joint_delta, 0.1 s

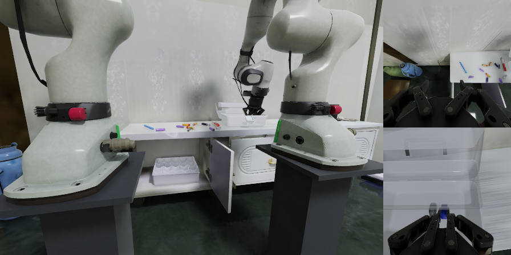R joints -3 20 -2 -140 93 179 -92, 481 -434 357, 36 -3 -93, -10 -99 -1, 17. L joints 5 -65 6 -162 2 125 7, 346 364 721, 48 1 -88, 1 -100 0, 88. Camera -405 121 498, 96 -19 -19, -19 -98 0

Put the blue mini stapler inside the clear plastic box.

R500503500503504506497483 L500500500500500500500501
